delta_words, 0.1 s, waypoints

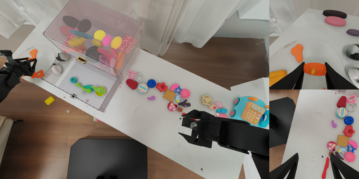R 185 480 -15, -48 87 13, 27 0 96, 60. L -545 618 315, 12 51 85, 99 -1 -14, 38. Camera 686, 1 97 24, 100 -1 0

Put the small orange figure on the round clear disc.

R right 0 tipaway 1 open 1 L left 9 down 26 away 6 tipnear 2 tipleft 2 close 6
